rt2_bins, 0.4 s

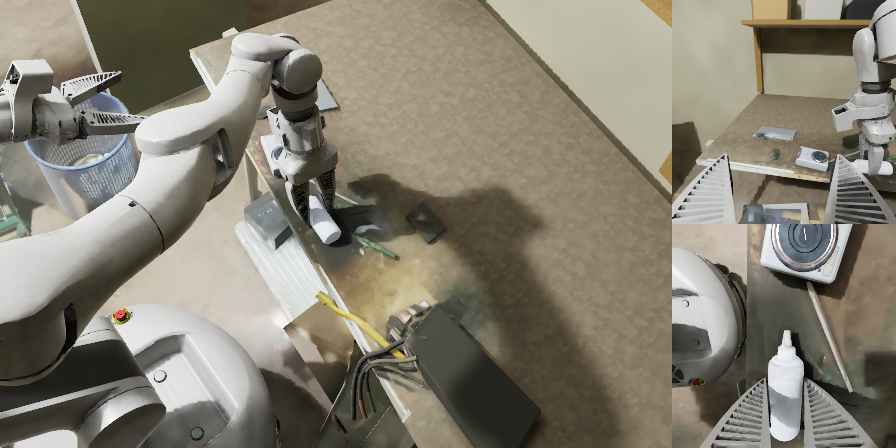R 529 -17 22, -2 -21 -98, 100 -8 0, 39. L 339 248 227, 93 -3 -37, -3 -100 1, 119. Camera 97 -619 1127, 34 42 -84, 79 -61 1

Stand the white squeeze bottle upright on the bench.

0 129 128 129 128 126 127 194 128 128 128 128 128 128 3
